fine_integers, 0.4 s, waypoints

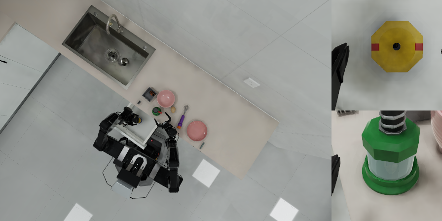R 435 29 73, 46 87 -17, 89 -46 0, 92. L 304 209 -92, 18 -51 -84, -95 -32 -1, 74. Camera 422 -28 1478, 5 3 -100, 49 -87 0
43515,2925,7282,-17043,-10360,-14456,9201,30406,20863,-9197,22221,-15989,6593,7410

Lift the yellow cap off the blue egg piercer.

43515,2927,7278,-17046,-10362,-14453,9269,29979,20525,-14741,22295,-15925,6363,7440
